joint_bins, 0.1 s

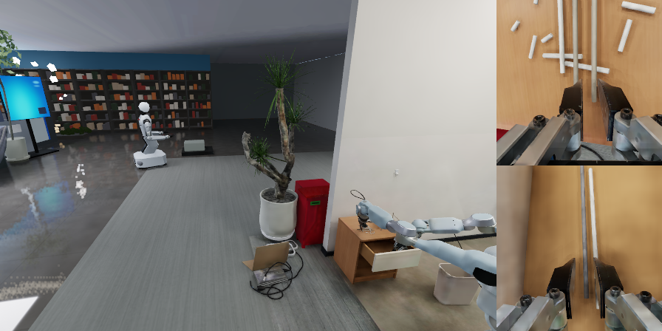R joints 23 77 -82 57 61 -18 -43, 590 109 261, 3 58 -82, 100 -5 1, 18. L joints -28 -63 64 -28 -16 -12 66, 777 260 397, 36 -30 -88, -90 12 -41, 13. Camera -629 1500 1481, 93 -20 -32, -22 -98 0

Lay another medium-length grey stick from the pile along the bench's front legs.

134 124 129 135 129 123 126 47 129 127 128 129 128 127 128 31
